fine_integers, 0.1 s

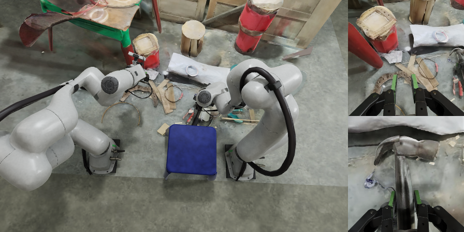R 347 -197 17, 35 -13 -93, -35 -94 0, 39. L 359 181 327, 64 -21 -74, -31 -95 0, 30. Camera -232 3 1274, 35 0 -94, 4 -100 2
34713,-19679,1734,29749,-5403,5684,3925,35893,18124,32743,27913,-4397,10787,3013

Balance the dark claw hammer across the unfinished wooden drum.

34780,-19758,1959,29747,-5410,5684,25,35891,18134,32736,27923,-4393,10782,3001
